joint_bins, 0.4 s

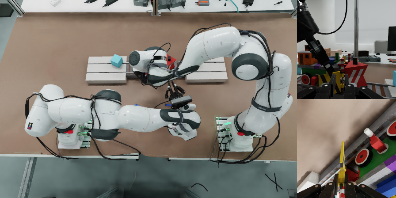R joints 41 31 29 -101 -43 108 -41, 337 -26 151, 32 -37 -87, 76 65 0, 14. L joints -100 63 10 -72 67 81 -135, 237 -102 164, 96 29 0, 29 -96 -1, 20. Camera -248 14 1157, 36 2 -93, 1 -100 -2

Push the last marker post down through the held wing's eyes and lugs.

128 128 129 128 128 128 128 40 128 128 128 128 128 128 128 57
